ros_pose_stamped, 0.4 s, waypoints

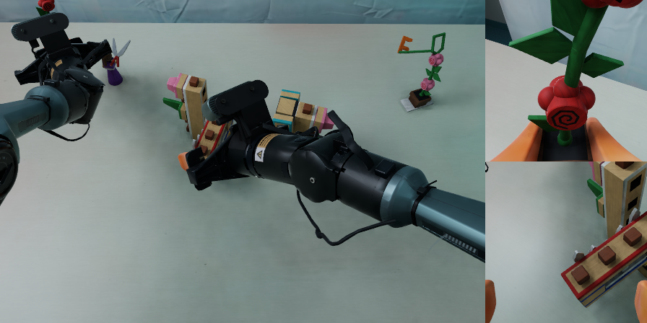R 304 20 174, 49 56 -67, 57 -79 -24, 97. L 555 316 120, 81 43 -40, 46 -89 -1, 31. Camera -11 -3 706, 48 -3 -88, -2 -100 2
right_pose: {position: {x: 0.3043, y: 0.0203, z: 0.1745}, orientation: {x: -0.883, y: -0.237, z: -0.337, w: 0.225}}
right_gripper: {position: 0.0972}
left_pose: {position: {x: 0.5555, y: 0.3156, z: 0.1204}, orientation: {x: -0.812, y: -0.195, z: -0.533, w: 0.134}}
left_gripper: {position: 0.0309}

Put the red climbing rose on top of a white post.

right_pose: {position: {x: 0.3259, y: -0.0390, z: 0.2049}, orientation: {x: -0.930, y: -0.038, z: -0.207, w: 0.302}}
right_gripper: {position: 0.0975}
left_pose: {position: {x: 0.5210, y: 0.1782, z: 0.2048}, orientation: {x: -0.828, y: -0.040, z: -0.558, w: 0.033}}
left_gripper: {position: 0.0000}
